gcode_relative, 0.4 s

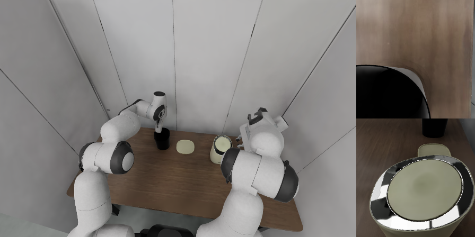R 502 -431 180, 5 64 -77, 100 -8 -1, 31. L 665 74 156, -4 5 -100, 99 -10 -5, 53. Camera -74 -61 1019, 69 1 -73, 0 -100 -1

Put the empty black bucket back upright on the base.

T1 G91 G1 X0.0 Y0.0 Z0.0 A0.0 B0.0 C0.0 S30.4
T2 G91 G1 X-0.1 Y-0.4 Z-14.5 A-0.2 B0.0 C0.0 S56.3
